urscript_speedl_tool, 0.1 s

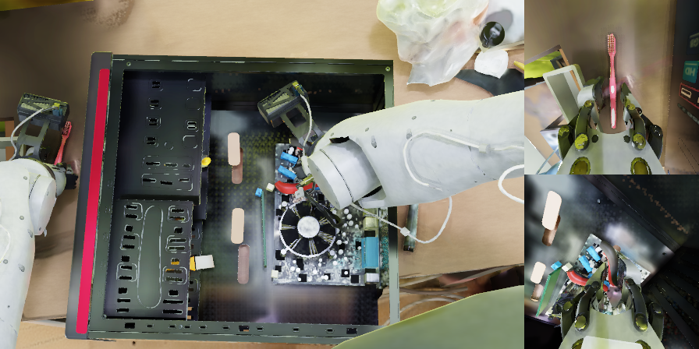R 81 1027 312, -15 93 33, 84 -6 54, 19. L -336 1062 301, -7 90 43, 97 16 -19, 27. Camera 1079, 0 96 26, 100 0 0

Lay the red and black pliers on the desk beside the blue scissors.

speedl(in_tool([0.045, -0.017, -0.074, -0.04, 0.08, 0.00]), a=5) # right
rq_move(255) # right
speedl(in_tool([0.019, -0.009, -0.119, 0.00, 0.03, 0.01]), a=5) # left
rq_move(196) # left
